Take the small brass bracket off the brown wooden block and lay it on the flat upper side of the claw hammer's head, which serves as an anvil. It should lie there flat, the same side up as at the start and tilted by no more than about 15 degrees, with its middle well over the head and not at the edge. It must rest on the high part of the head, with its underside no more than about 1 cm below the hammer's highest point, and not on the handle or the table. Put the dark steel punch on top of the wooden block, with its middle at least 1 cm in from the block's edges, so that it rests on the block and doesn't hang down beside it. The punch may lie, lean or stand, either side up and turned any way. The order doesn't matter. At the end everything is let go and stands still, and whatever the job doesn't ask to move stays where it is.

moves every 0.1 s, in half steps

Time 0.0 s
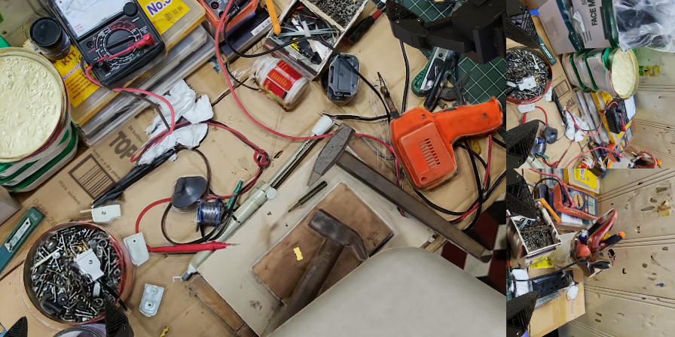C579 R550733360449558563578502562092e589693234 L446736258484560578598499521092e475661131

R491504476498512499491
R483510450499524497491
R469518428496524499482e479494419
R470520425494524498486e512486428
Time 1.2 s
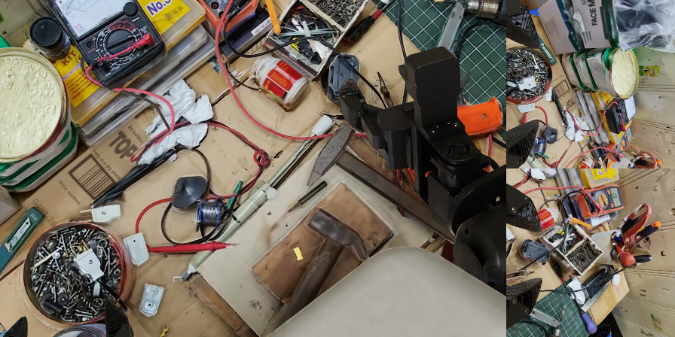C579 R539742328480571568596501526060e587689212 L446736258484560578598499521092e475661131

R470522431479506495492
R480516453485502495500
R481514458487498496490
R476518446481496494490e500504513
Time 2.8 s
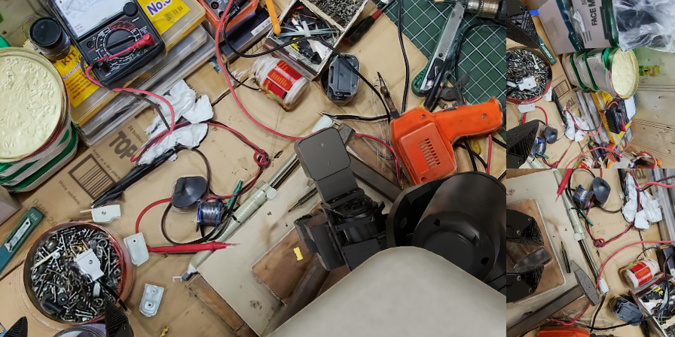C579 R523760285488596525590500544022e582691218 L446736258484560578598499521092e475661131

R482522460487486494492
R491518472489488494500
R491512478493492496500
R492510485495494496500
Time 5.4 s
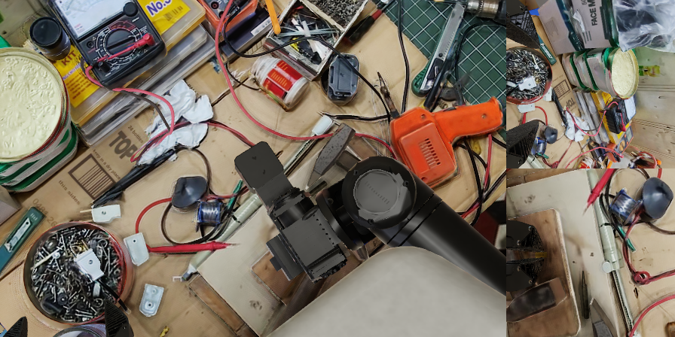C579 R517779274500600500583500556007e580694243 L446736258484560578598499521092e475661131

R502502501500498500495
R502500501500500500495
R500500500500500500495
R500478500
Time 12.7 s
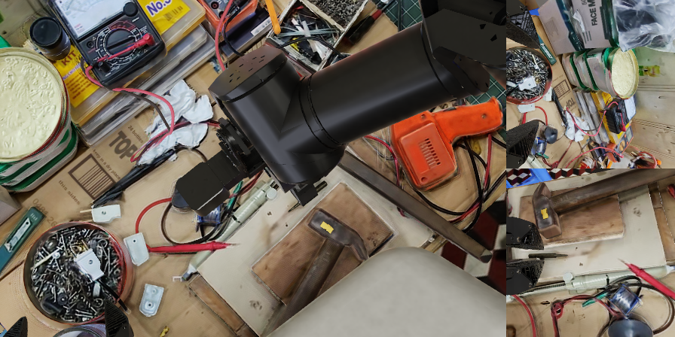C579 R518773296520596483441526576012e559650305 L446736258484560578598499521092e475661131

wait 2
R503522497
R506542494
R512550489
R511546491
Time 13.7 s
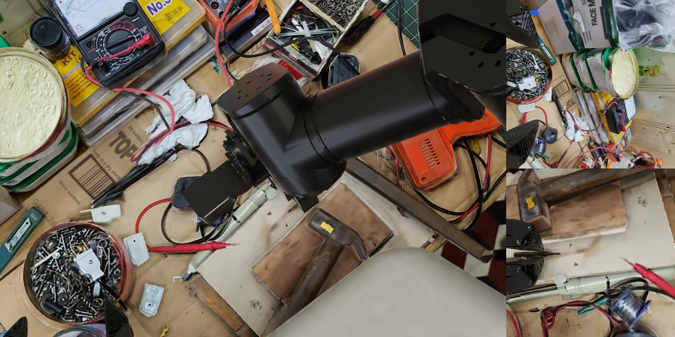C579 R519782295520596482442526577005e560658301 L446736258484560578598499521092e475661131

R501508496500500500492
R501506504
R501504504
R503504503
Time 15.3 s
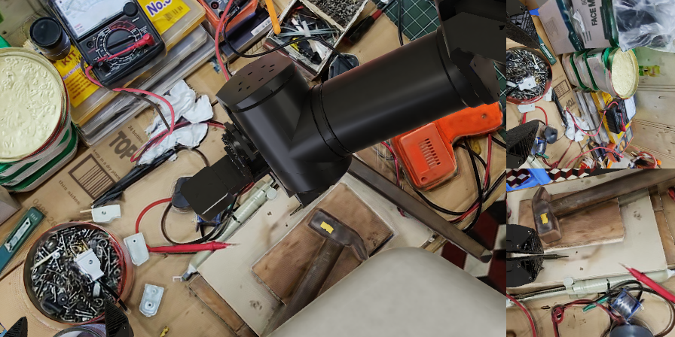C579 R519773295520596483442526577000e563653304 L446736258484560578598499521092e475661131

hold
R501498503501510503514
R500496500503520503508
R498494499505530504512
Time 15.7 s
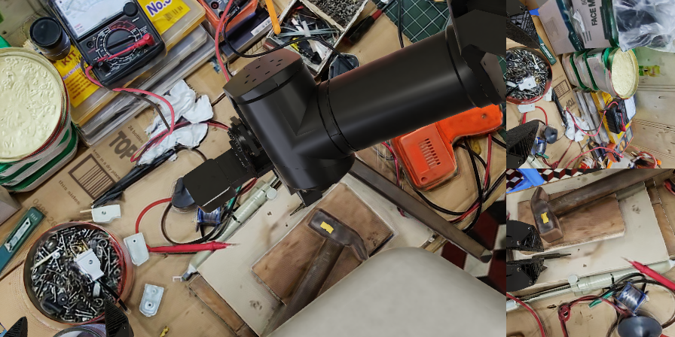C579 R520773296518597483447524581007e565653304 L446736258484560578598499521092e475661131

R494492498505536504507
R494490500505538504513
R494490498505536504510
R495490496503536503513
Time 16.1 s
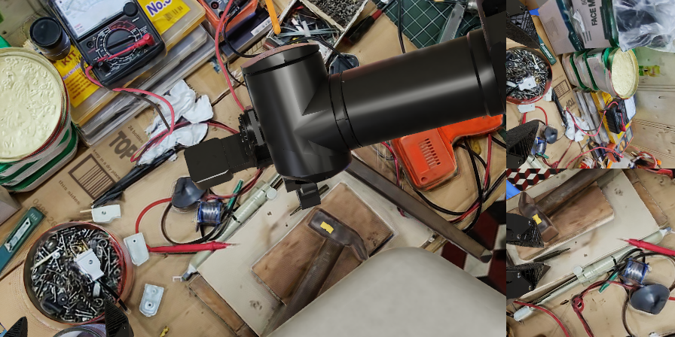C579 R519770296511598484472519594020e571659302 L446736258484560578598499521092e475661131

R494490498504536501509
R496492499506538502513
R499494497506538502509
R504500495504538501513
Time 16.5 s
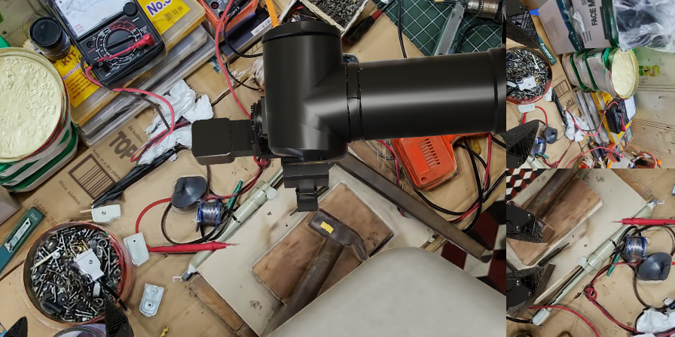C579 R520769297507599487498514599033e575666297 L446736258484560578598499521092e475661131

R501506492503538503509
R503510491504538501513
R504512489503538499510e510522478
R503510499504538499514
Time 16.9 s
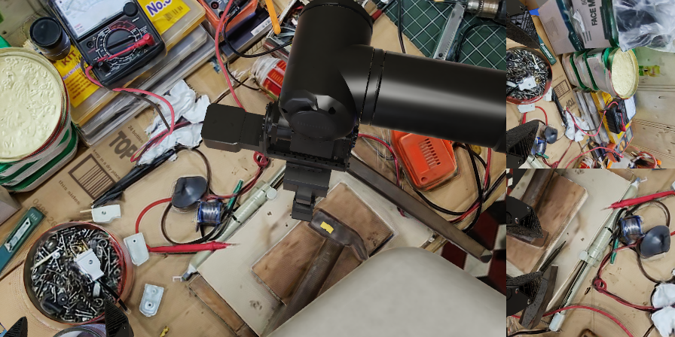C579 R521770296504599489523509597047e578673290 L446736258484560578598499521092e475661131

R503512499504540499510
R503514491503540499513
R503514491503538497509
R501512490501538496513e510520472
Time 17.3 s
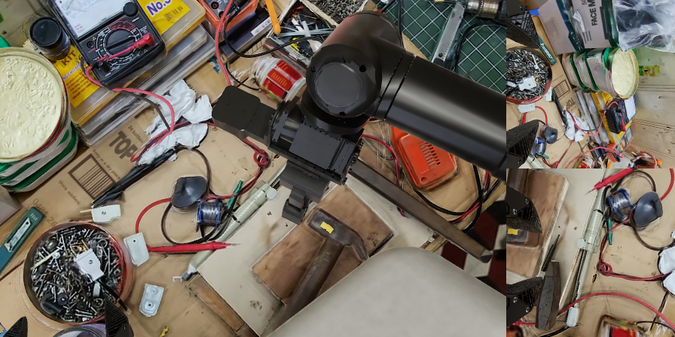C579 R521772296503600493548505587061e580680282 L446736258484560578598499521092e475661131

R501514490501538498510e516512482
R511514499504536495514
R510514495504538495510
R504510493501534496506
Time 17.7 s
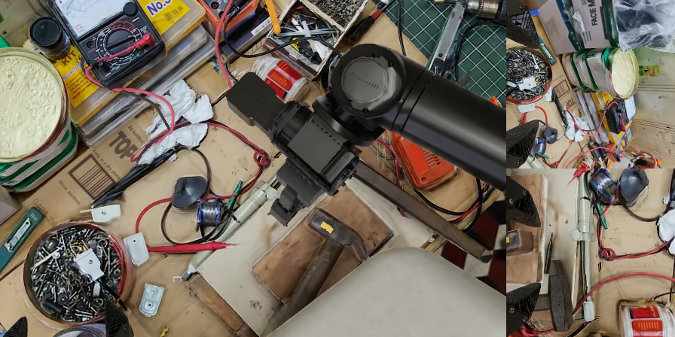C579 R522774295504600495570501572075e583682278 L446736258484560578598499521092e475661131

R501508490501528496500e514504490
R499504496501514498500e510498501
R505502497
R501498504
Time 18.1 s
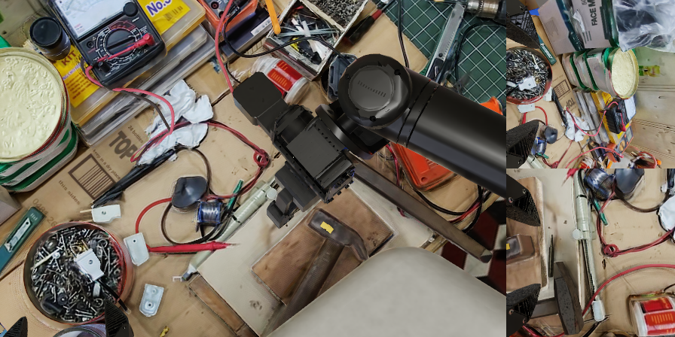C579 R521775294504600494576500565076e584683276 L446736258484560578598499521092e475661131

R501498504
hold
R501518504
R501532504
R500534500
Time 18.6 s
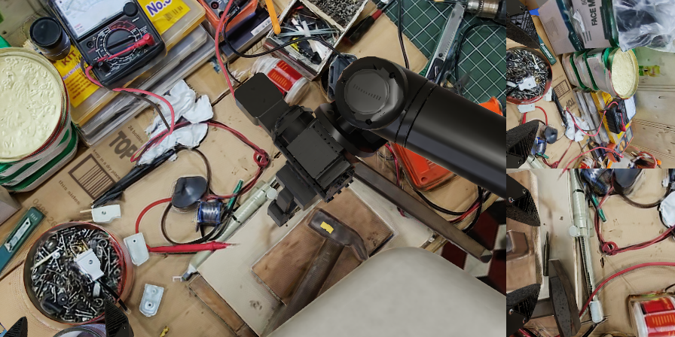C579 R522779295504600495576500565076e583683277 L446736258484560578598499521092e475661131

R498518499
R498514499
R498516499
R501518498
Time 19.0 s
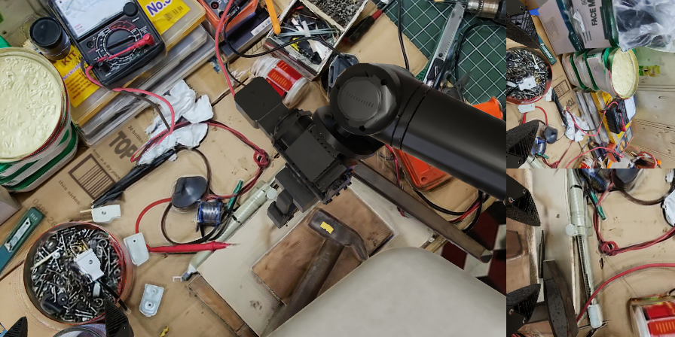C579 R522782295504600495576500565076e582683277 L446736258484560578598499521092e475661131

R501516498
R498514499
R498510499
R498510499
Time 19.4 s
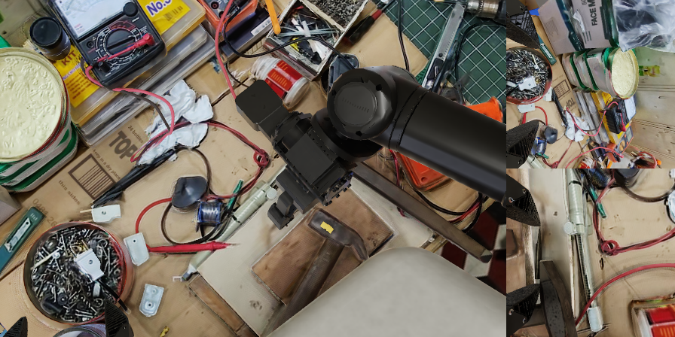C579 R522784295505600495576500565076e582683277 L446736258484560578598499521092e475661131

R498510499
R498506499
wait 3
R496502499
R496504499
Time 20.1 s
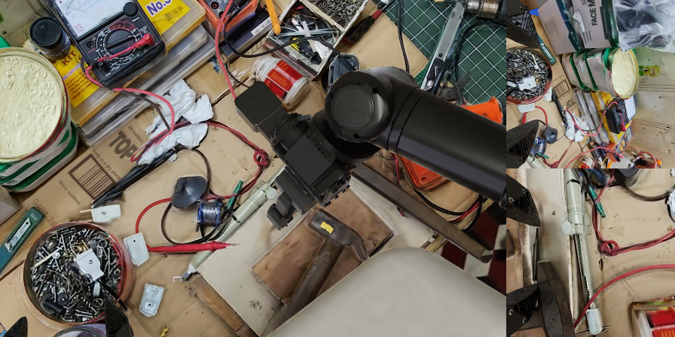C579 R522786294504600495576500565076e581683277 L446736258484560578598499521092e475661131

R498502499500502500485
R500500500500502500485
R498500499500500500488
R498500499500500500492
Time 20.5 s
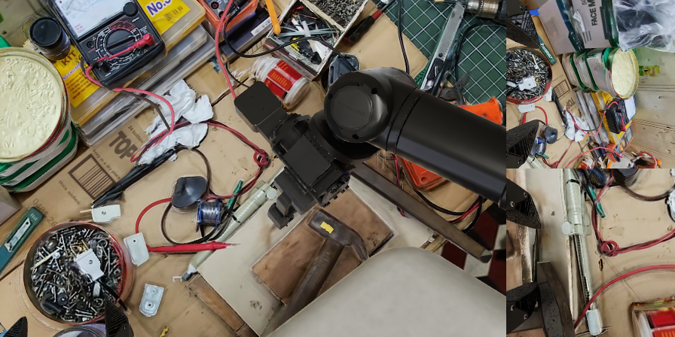C579 R522786294505600495576500565070e581683277 L446736258484560578598499521092e475661131

R498500499500500500492
R498500499500500500492
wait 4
R498490499
R498478499
R501458498
R504446499
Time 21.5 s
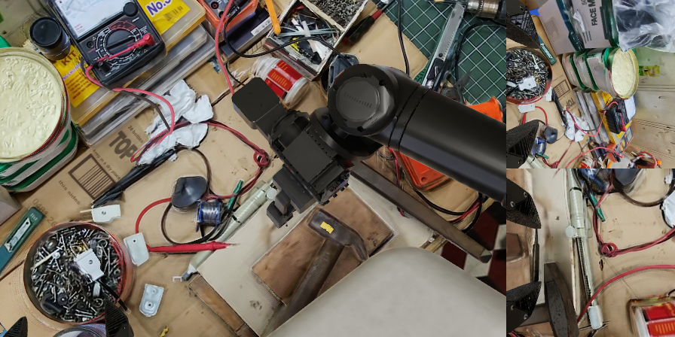C579 R521781294505600495576500565070e582683277 L446736258484560578598499521092e475661131

R503466499
R500490500
R505502497
R505500497
R505500497
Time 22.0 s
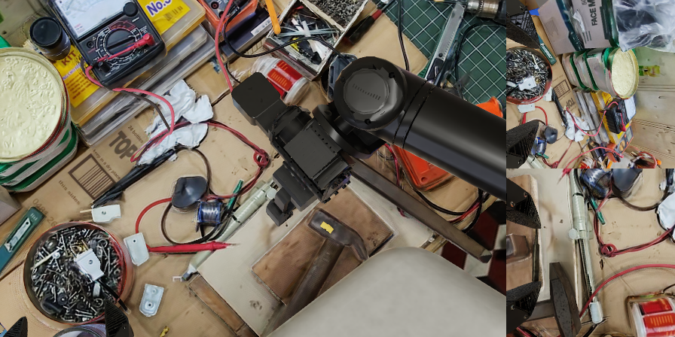C579 R521777294504600495576500565070e583683276 L446736258484560578598499521092e475661131

R505500497
hold
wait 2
R481490487500496500490
R460480474500494500490
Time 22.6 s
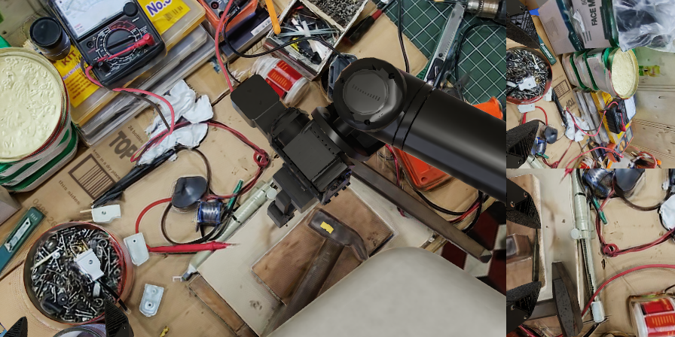C579 R521777294506600495576499565070e583683276 L446736258484560578598499521092e475661131

R442478453499492502490
R444480447499492502490
R448482442499492502490e476502496
R466490463e489496509
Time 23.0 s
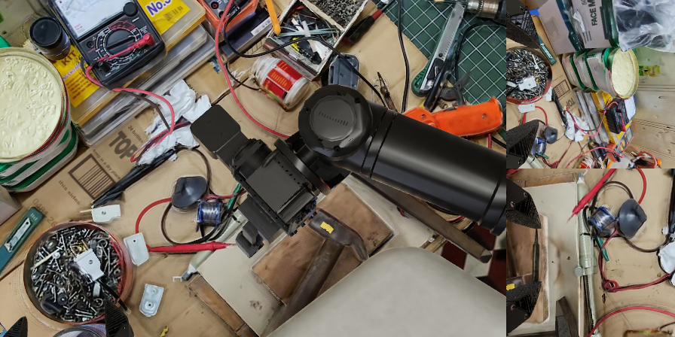C579 R510772283505600495572501569070e577685273 L446736258484560578598499521092e475661131

R481504462500492500490
R487514456501492498490
R483516444500492500490
R487512458
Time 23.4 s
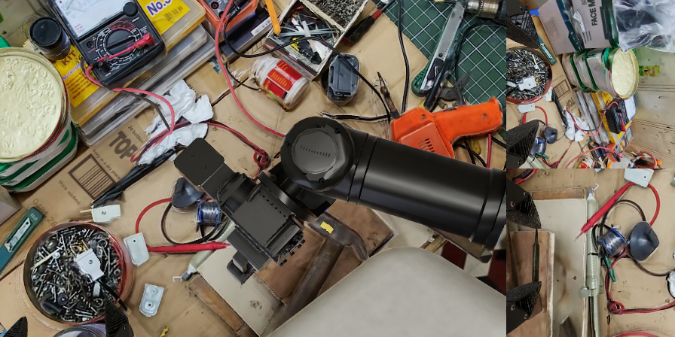C579 R507774275506600495568500573070e576686272 L446736258484560578598499521092e475661131

R498516474500496500490e503496509
R504520480500494500490e505492516
R511518491502492501490
R506514494
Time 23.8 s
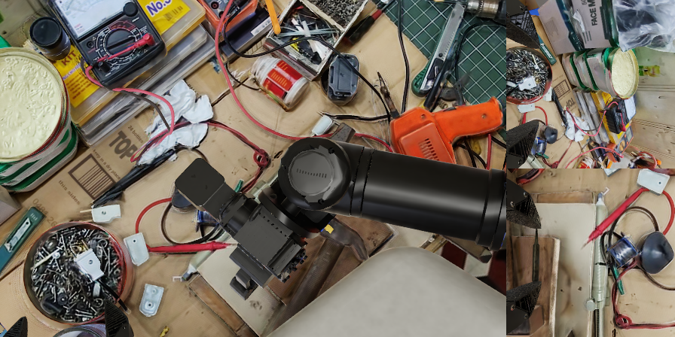C579 R508778271505600495566500575070e577686273 L446736258484560578598499521092e475661131

R504512493500496500490
R503512491
R504512493
R504512493500498500490
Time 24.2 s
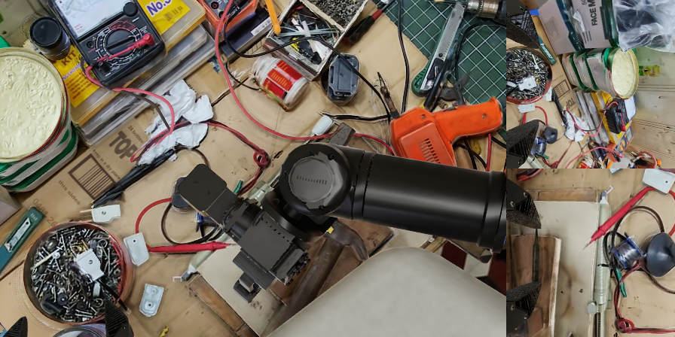C579 R509780270505600496564500577070e577686273 L446736258484560578598499521092e475661131

R507514492e503494509
R506508496e502494511
R503502505
R496500505
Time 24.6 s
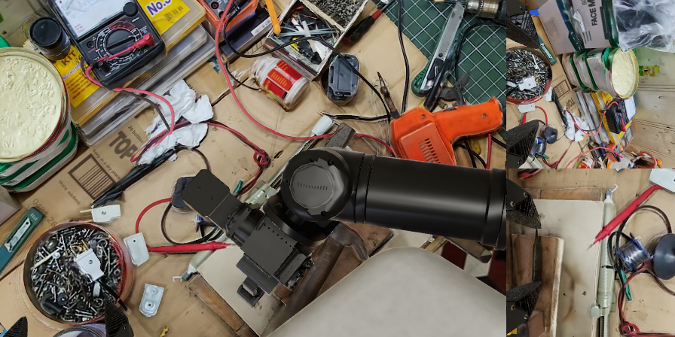C579 R510781269506600495564500577070e578685274 L446736258484560578598499521092e475661131

hold
hold
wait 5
R500500500500498500514
R500500500500498500509
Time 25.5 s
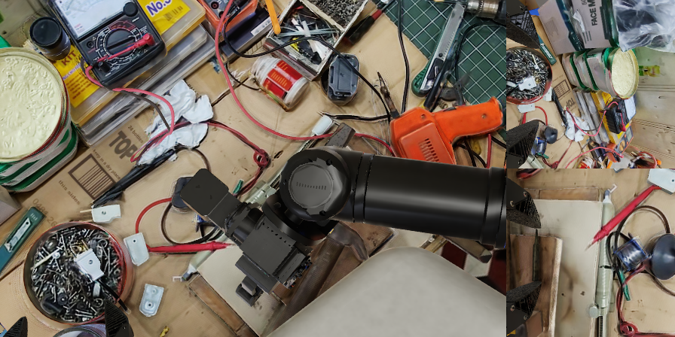C579 R510781269505600496564500577071e577685274 L446736258484560578598499521092e475661131

R500498500500500500506
hold
hold
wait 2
R503482499
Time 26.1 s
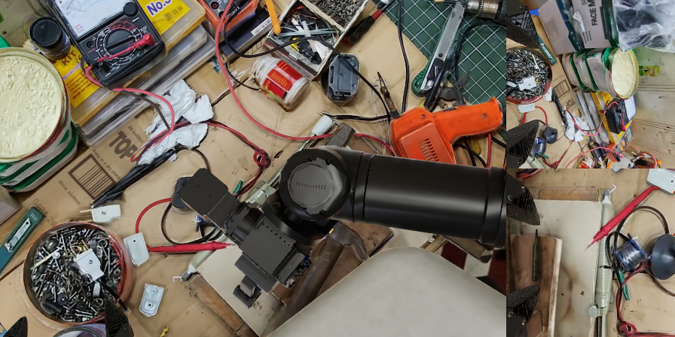C579 R510781269506600496564500577078e578685274 L446736258484560578598499521092e475661131

R503466499
R506438500
R513420500
R516422501
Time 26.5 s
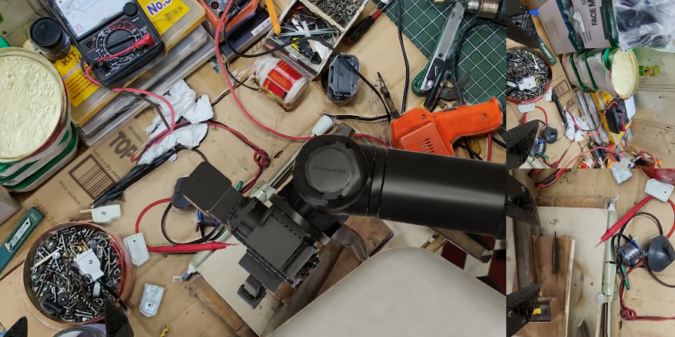C579 R512768269506600496564500577078e582684275 L446736258484560578598499521092e475661131

R516434501e533476532
R510464501e520478530
R506488508
hold
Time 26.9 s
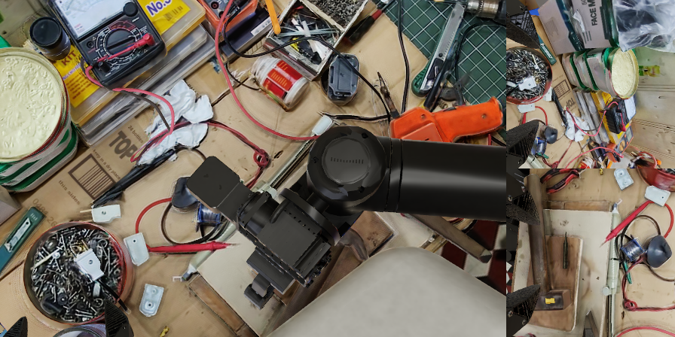C579 R513761269505600495564500577078e586681278 L446736258484560578598499521092e475661131

hold
hold
hold
hold
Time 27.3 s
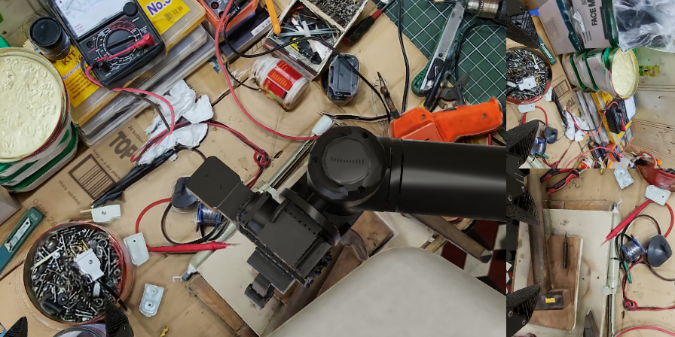C579 R514761269505600496564500577078e586681279 L446736258484560578598499521092e475661131

hold
hold
hold
hold
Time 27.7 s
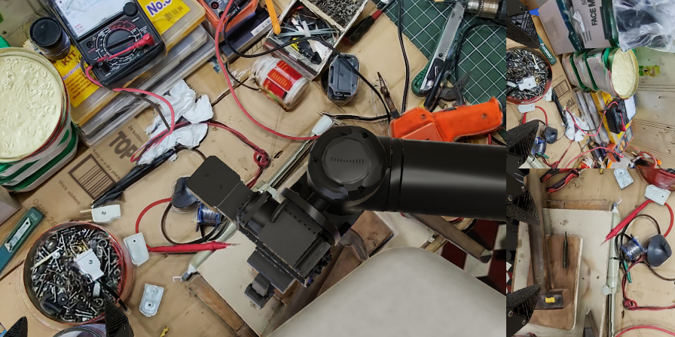C579 R514761269505600496564500577078e586681279 L446736258484560578598499521092e475661131

hold
hold
hold
hold
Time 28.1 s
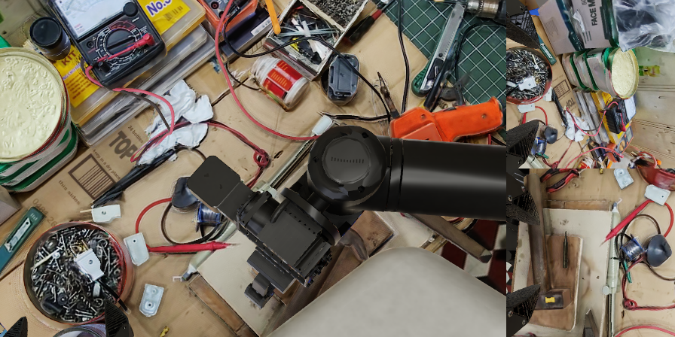C579 R514761269505600496564500577078e586681279 L446736258484560578598499521092e475661131

done
